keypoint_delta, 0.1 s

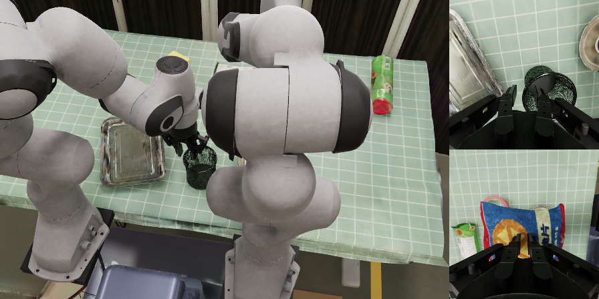R 126 914 832, 3 100 -1, -19 0 -98, 12. L -108 1054 739, 3 100 0, 95 -3 -32, 32. Camera 1155, 0 82 58, 100 0 0

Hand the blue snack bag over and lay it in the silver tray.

R460501546490500503494500502 L489452511520495493512504496
